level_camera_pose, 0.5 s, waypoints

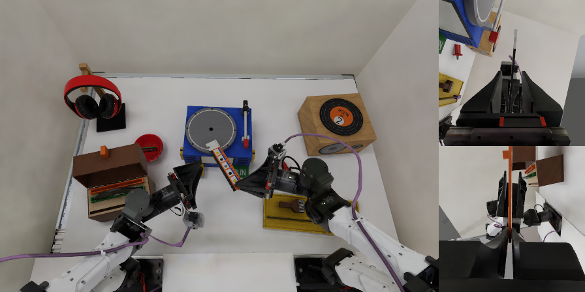R 69 660 184, -95 16 27, 11 98 -19, 4. L -43 683 232, 87 2 50, -13 -96 26, 26. Camera 887, 2 91 41, 100 -2 0
R517665296405516527511598481004 L489671308587502550487404526026

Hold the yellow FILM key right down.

R535662305412531535541587526000 L484682315574533559464446576013
